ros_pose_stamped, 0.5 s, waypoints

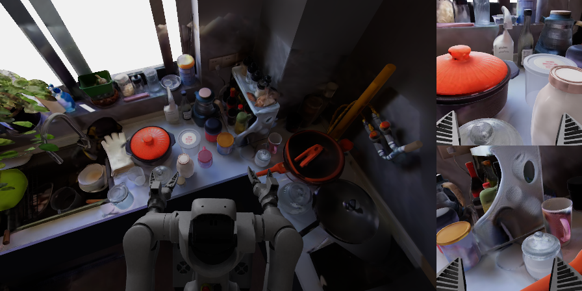R 352 -233 173, 92 7 -40, -2 -97 -22, 104. L 337 259 155, 92 -1 -39, 0 -100 1, 119. Camera -156 4 1301, 50 -2 -86, 0 -100 2
right_pose: {position: {x: 0.3525, y: -0.2327, z: 0.1734}, orientation: {x: -0.832, y: 0.071, z: -0.543, w: 0.086}}
right_gripper: {position: 0.1036}
left_pose: {position: {x: 0.3366, y: 0.2587, z: 0.1550}, orientation: {x: 0.833, y: 0.002, z: 0.553, w: 0.007}}
left_gripper: {position: 0.1195}

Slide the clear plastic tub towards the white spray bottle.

right_pose: {position: {x: 0.3889, y: -0.1656, z: 0.1808}, orientation: {x: -0.848, y: -0.053, z: -0.516, w: 0.110}}
right_gripper: {position: 0.1049}
left_gripper: {position: 0.1192}
